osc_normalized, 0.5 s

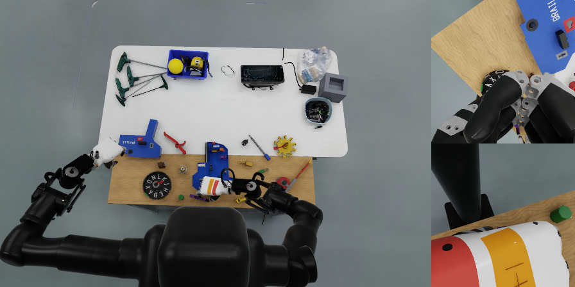R 210 26 27, -56 35 -75, 35 92 16, 26, tips -40 127 184, -44 175 202, -46 125 145, -65 132 133, -87 137 128. L 342 371 187, -11 -18 -98, 87 -50 0, 24, tips 36 107 196, 39 167 208, 41 119 149, 61 124 139, 84 127 136. Camera 79 -25 1306, 29 1 -96, 4 -100 0

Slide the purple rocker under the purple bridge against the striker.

[-0.003, 0.002, -0.018, 0.000, 0.000, 0.000, 1.00, 0.002, 0.030, -0.013, -0.004, -0.037, -0.004, 0.000, 0.000, 0.000, 0.000, 0.000, 0.000, 0.000, 0.000, 0.000, 0.000, 0.000, 0.000, 0.000, 0.000, 0.000, 0.41, 0.000, -0.006, 0.000, 0.000, 0.000, 0.000, 0.000, 0.000, 0.000, 0.000, 0.000, 0.000, 0.000, 0.000, 0.000]
